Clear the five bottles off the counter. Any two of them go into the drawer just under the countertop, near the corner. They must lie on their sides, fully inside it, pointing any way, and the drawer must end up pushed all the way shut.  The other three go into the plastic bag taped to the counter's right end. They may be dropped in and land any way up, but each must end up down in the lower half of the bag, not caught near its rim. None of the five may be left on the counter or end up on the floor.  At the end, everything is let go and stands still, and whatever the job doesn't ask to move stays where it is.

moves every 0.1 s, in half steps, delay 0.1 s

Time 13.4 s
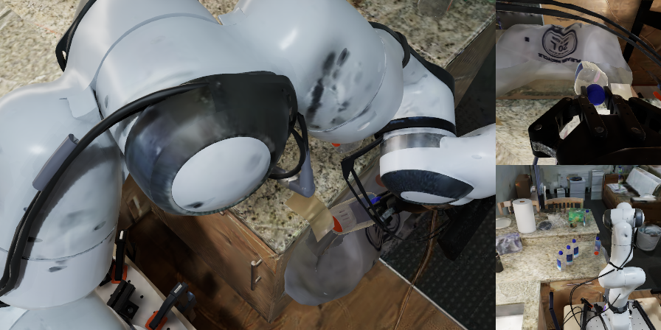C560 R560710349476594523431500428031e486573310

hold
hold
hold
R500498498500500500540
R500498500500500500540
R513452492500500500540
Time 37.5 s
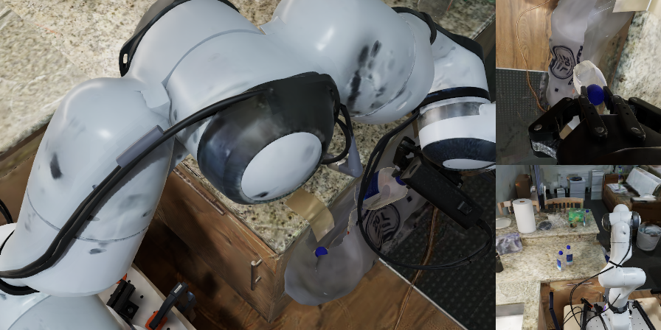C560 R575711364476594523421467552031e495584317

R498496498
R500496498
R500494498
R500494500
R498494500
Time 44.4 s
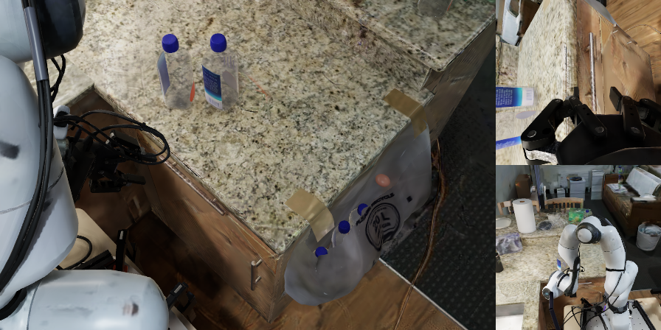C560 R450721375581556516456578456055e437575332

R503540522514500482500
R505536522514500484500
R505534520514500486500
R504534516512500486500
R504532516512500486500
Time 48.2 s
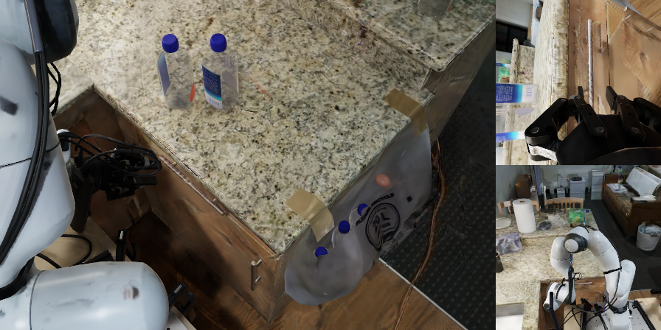C560 R453730379589539524470590468040e428591345

R533528508503500496500
R533530508
R523528505504502497500
R519528506
R515526506
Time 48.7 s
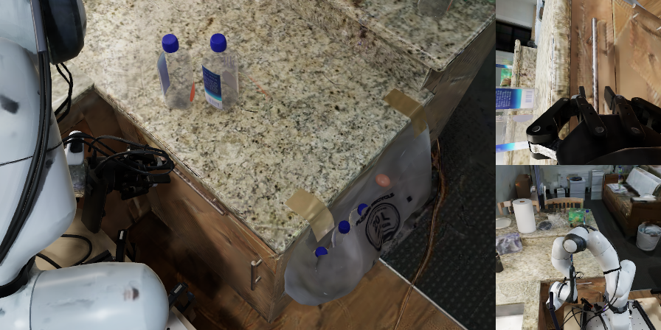C560 R459732380590536525472591470037e430593346

R515526508
R517528510
R517528510
R517530510
R511530507
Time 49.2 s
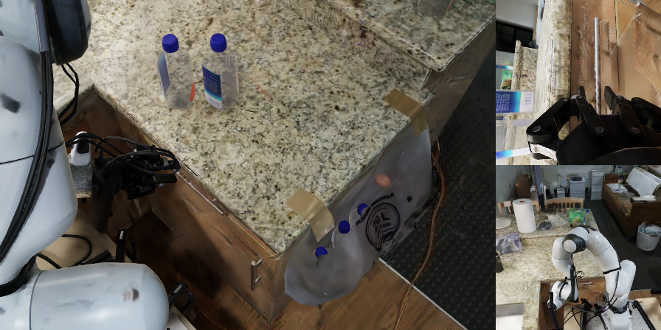C560 R462733380590535526473592470037e431594347

R505528505
R501526506
R499526506
R499524506
R499522504
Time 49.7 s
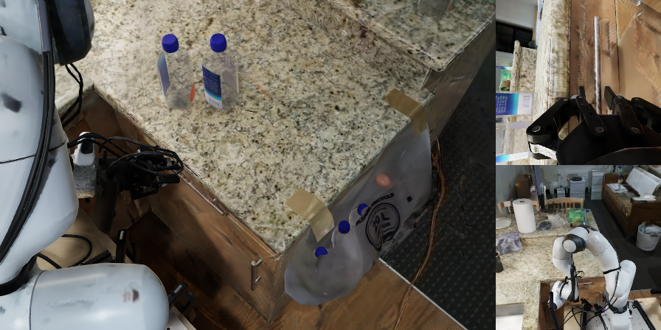C560 R463734381590535525472591470037e431595347

R498516502
R498510502
hold
hold
R500494500
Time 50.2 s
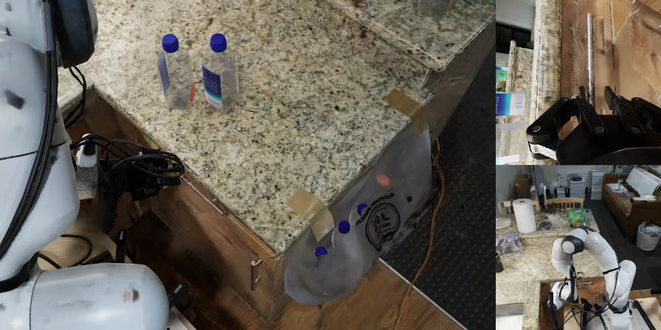C560 R463737381590536525471591471037e431597349

R500494500
R500494500
R500494500
R500494500
R500494500
R500494500
R500494500
R500494500
R500494500
R500494498
R500494498
R500494498
R502496498
hold
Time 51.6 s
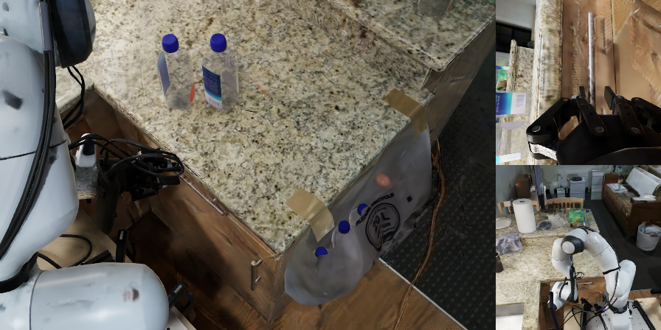C560 R463736381590536525472591471037e431597349

hold
R502496500500500500462
R504494501500500500462
R504494501500500500465
R504496499500500500474
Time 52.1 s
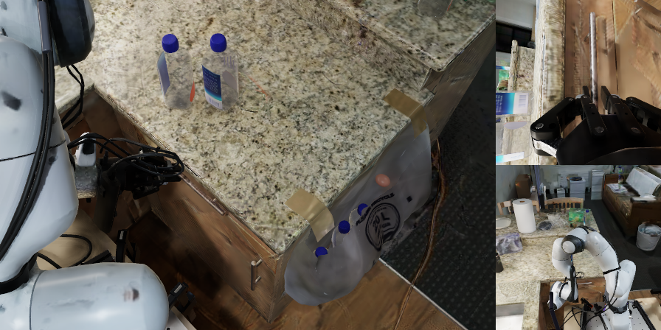C560 R463735382590536526472592471021e431596348

R502500500498500500483
R504496499500500498487
R488498485487500510487
R474498469477500521487
R459498453466500531490
R448500440459500538490
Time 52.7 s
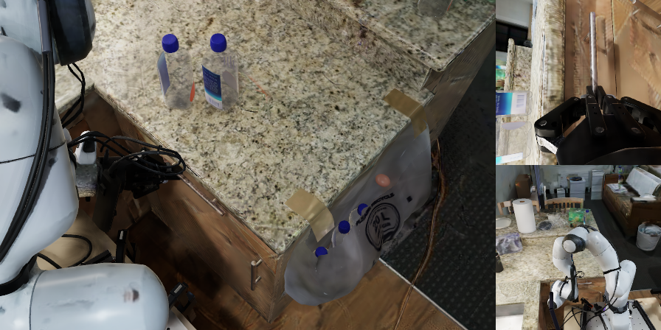C560 R462736381588540524468589467013e432593347

R438500432455502542490
R436500430453500543490
R434500426453500543490
R434502426455500542490
R431502422459500538490
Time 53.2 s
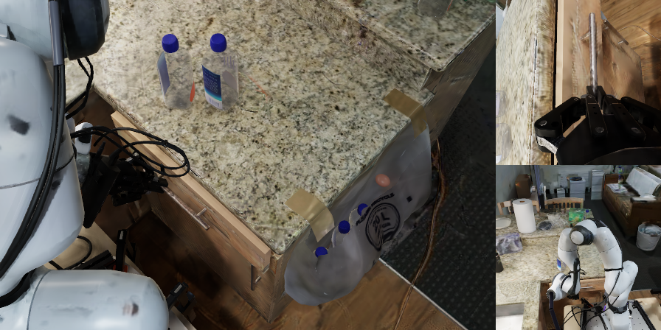C560 R454736372576564511450569448012e439583340

R433502424466500531490
R438504430471500526490
R452504446478500519490
R459504451484500514490
R464504456487500510490
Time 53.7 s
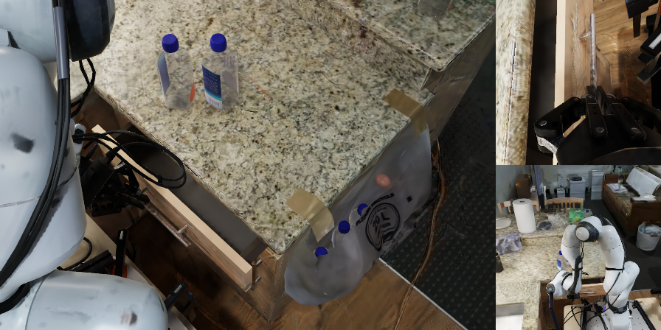C560 R445736363565576501441552438012e442577335

R466504458489502510490
R466504460489502508490
R469504462489502508490
R471504464489502508490
R471504465489502508490
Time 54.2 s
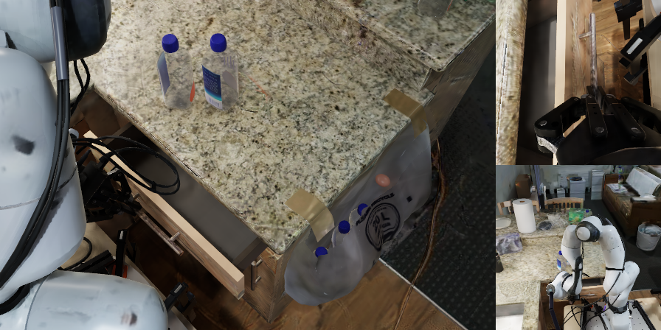C560 R441736359564577499440549437012e442577334

R471504465489502508490
R473506467491502507490
R478506471491502507490
R480506474493502507490
R483506478493502505490
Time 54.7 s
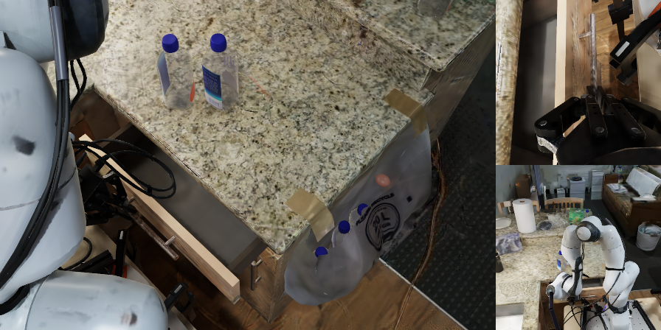C560 R439736357563578498439547436012e441576334

R485506478493502505490
R485506478493502505490
R485506478493502505490
R487506480493502505490
R490506485495502505490
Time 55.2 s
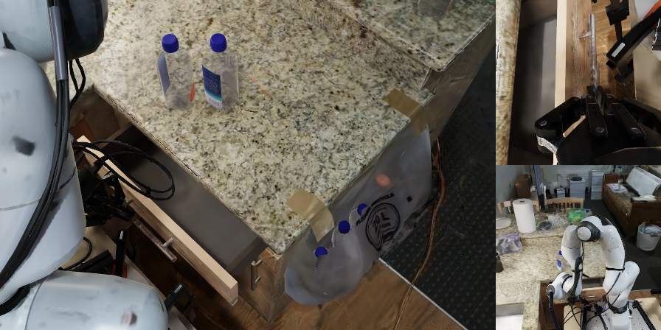C560 R438736356562578497439546436012e441576333

R497506490
R499506494
R501506496
R501506496
R501506496
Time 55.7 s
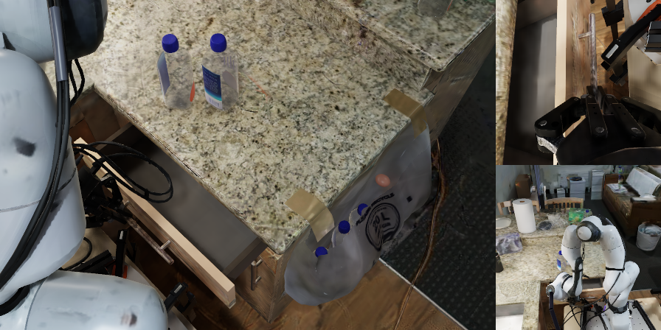C560 R437736355561579496438545435012e441576333

R501504496498500500514
R501504496498500500512
R484480498498500500512
R467454508
R458420522
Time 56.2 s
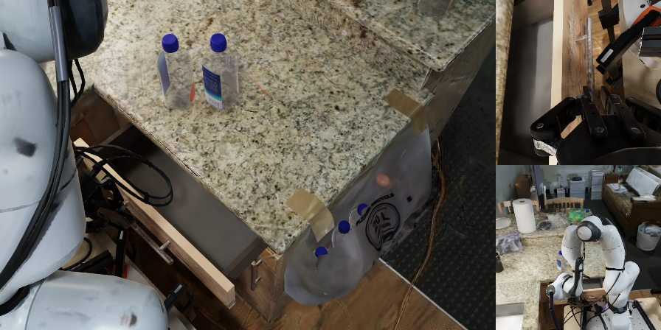C560 R436736352560580493437542435024e441575332

R460394530
R477372539507496495500
R500358544507496493500
R515388540507496491500
R522420531509496491500
